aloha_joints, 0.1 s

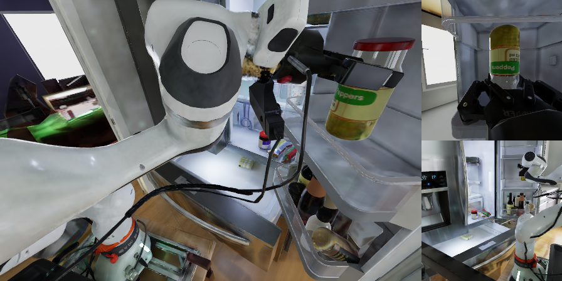R joints 12 -61 -57 -120 -103 138 57, 198 -609 775, 33 -91 -25, 94 34 1, 70. Camera -153 -471 863, 75 34 -57, 35 -93 -9
[0.205, -1.067, -0.991, -2.102, -1.790, 2.405, 0.999, 0.79]

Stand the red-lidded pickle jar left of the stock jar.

[0.222, -1.055, -0.978, -2.070, -1.749, 2.390, 0.956, 0.34]
